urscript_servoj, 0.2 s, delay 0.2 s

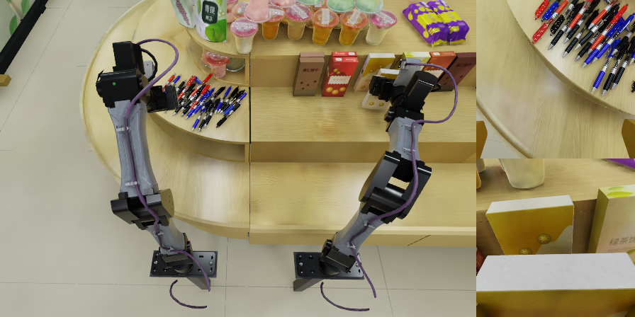R joints -27 105 87 1 -20 -4, 525 -433 280, 96 -10 -27, -11 -99 -3, 75. L joints 10 97 127 -85 0 0, 364 293 351, 56 9 -83, 17 -99 0, 92. Camera -162 34 944, 51 3 -86, 1 -100 -2
servoj([-0.4688, 1.8345, 1.5162, 0.0238, -0.3519, -0.0694]) # right
rq_move(50) # right
servoj([0.1778, 1.6977, 2.2141, -1.4911, 0.0074, 0.0057]) # left
rq_move(1) # left

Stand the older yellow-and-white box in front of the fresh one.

servoj([-0.4375, 1.9093, 1.6322, 0.0709, -0.4218, -0.0901]) # right
rq_move(114) # right
rq_move(0) # left
